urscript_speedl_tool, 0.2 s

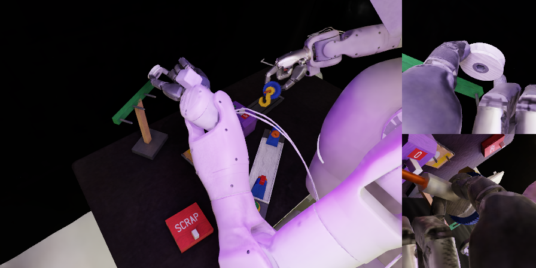R 261 508 665, -37 77 -52, 80 -1 -60, 14, tips -52 -84 193, -48 -103 193, -28 -77 100, -9 -79 93, 10 -87 83. L -121 366 554, -84 -28 47, 43 21 88, 43, tips -53 71 198, -53 127 200, -23 75 103, -3 77 97, 16 85 87. Camera 703, 0 75 66, 100 1 0

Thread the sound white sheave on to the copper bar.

speedl(in_tool([0.000, 0.000, 0.000, 0.00, 0.00, 0.00]), a=5) # right
rq_move(255) # right
set_thumb([0.000, 0.000, 0.000]) # right
set_index([0.000, 0.000, 0.000]) # right
set_middle([0.000, 0.000, 0.000]) # right
set_ring([0.000, 0.000, 0.000]) # right
set_little([0.000, 0.000, 0.000]) # right
speedl(in_tool([0.071, 0.060, -0.009, -0.16, 0.64, 0.74]), a=5) # left
rq_move(255) # left
set_thumb([0.000, 0.000, 0.000]) # left
set_index([0.000, 0.000, 0.000]) # left
set_middle([0.000, 0.000, 0.000]) # left
set_ring([0.000, 0.000, 0.000]) # left
set_little([0.000, 0.000, 0.000]) # left
